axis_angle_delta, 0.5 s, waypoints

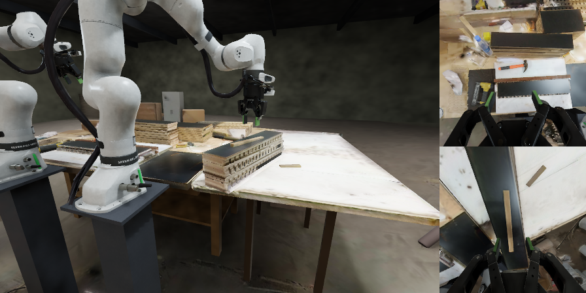R 353 -680 221, 0 0 -100, -47 -88 0, 64. L 347 332 403, 48 -2 -88, -2 -100 1, 91. Camera -503 -818 355, 91 30 -27, 31 -95 0

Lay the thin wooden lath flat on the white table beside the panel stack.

right position: -2.2 2.4 -3.3; rotation: -0.09 0.09 0.99 1.9; gripper: 6.4
